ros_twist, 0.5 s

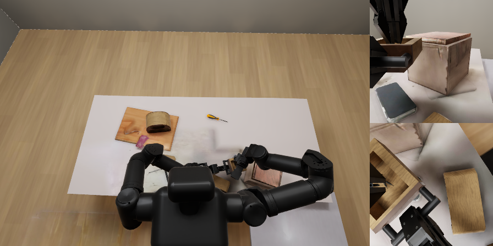R 249 -310 165, 0 0 -100, 53 85 0, 6. L 232 -238 139, 21 -92 -34, -8 33 -94, 14. Camera 6 3 1375, 40 2 -92, 1 -100 -2

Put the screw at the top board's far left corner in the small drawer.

right_twist: {linear: {x: 0.000, y: 0.001, z: -0.001}, angular: {x: 0.00, y: 0.00, z: 0.00}}
right_gripper: {position: 0.017}
left_twist: {linear: {x: 0.000, y: 0.000, z: 0.000}, angular: {x: 0.00, y: 0.00, z: 0.00}}
left_gripper: {position: 0.000}
